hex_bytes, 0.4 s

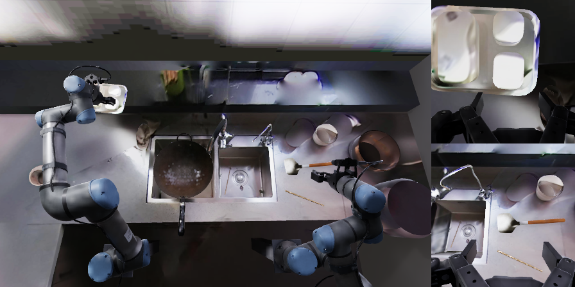R 490 1000 212, -1 88 47, 100 1 1, 88. L -556 1182 616, 1 97 22, 100 0 -2, 77. Camera 1413, 3 95 32, 100 -3 0

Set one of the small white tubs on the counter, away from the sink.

80080080080080080000086A7F58707FD7F6810202
